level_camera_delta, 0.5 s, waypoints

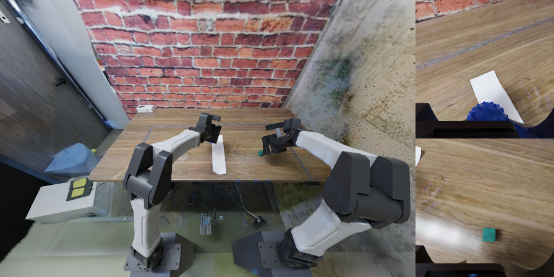R 351 545 411, -15 83 54, 96 0 27, 60. L 21 515 501, 34 59 73, 91 1 -43, 53. Camera 624, 0 72 70, 100 1 0

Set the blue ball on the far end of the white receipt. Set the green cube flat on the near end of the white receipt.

R498561543501506500499 L500500500500500500494
